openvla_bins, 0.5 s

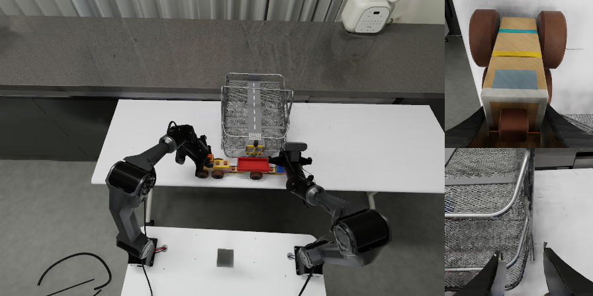R 247 8 937, 3 -51 86, 100 3 -1, 32. L -51 55 966, 39 48 79, 3 -86 51, 31. Camera 938, -1 -53 -85

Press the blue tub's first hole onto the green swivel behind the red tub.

128 128 128 129 127 128 82 128 128 128 128 128 128 134
